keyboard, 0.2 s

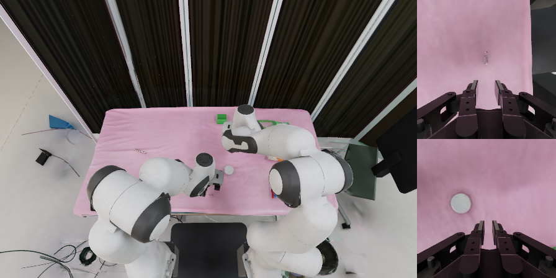R 169 1060 620, 0 100 0, 18 0 98, 14. L -2 1123 412, 0 100 0, -16 0 -99, 26. Camera 1199, 1 84 54, 100 -2 0

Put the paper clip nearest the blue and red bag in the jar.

R> d13 w7 L> d12 f12 s2 x1
